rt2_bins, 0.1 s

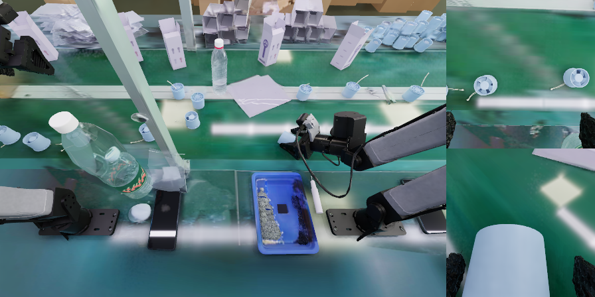R 280 -237 29, 54 65 -53, 77 -63 1, 80. L 276 441 306, 44 -2 -90, 0 -100 2, 94. Camera -84 3 556, 52 0 -85, 0 -100 0

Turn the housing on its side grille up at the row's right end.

0 130 129 131 130 123 128 37 128 128 128 128 128 128 0
